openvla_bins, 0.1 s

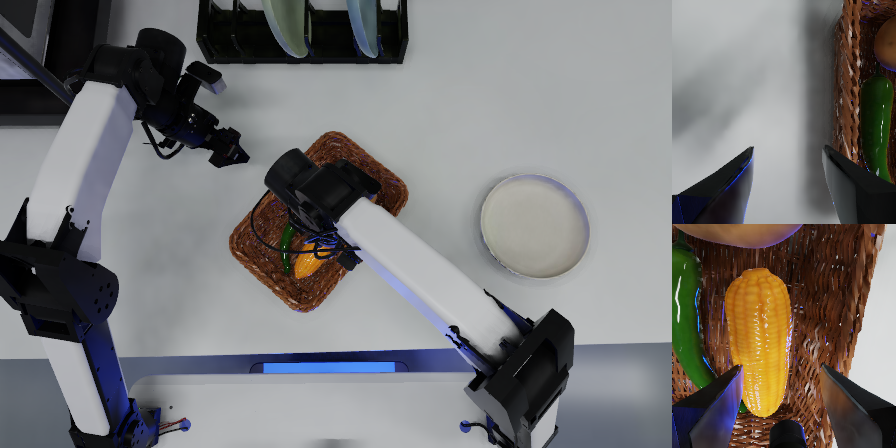R -9 28 688, -1 24 97, 80 59 -13, 46. L -166 -116 713, 47 25 85, 70 48 -53, 43. Camera 767, 0 -24 -97

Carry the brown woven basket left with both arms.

138 132 126 135 120 133 127 134 133 128 128 128 128 126
